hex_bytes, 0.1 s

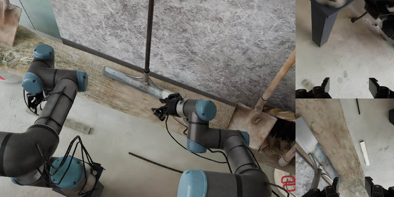R 44 1427 504, -55 77 33, -61 -10 -78, 52. L -440 1433 488, -19 88 -43, -89 -34 -31, 74. Camera 1994, 0 94 35, 100 0 0

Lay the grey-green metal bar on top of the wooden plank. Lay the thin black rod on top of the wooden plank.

9028A48AC80186A7DB68B7827BB9297EC78576B260
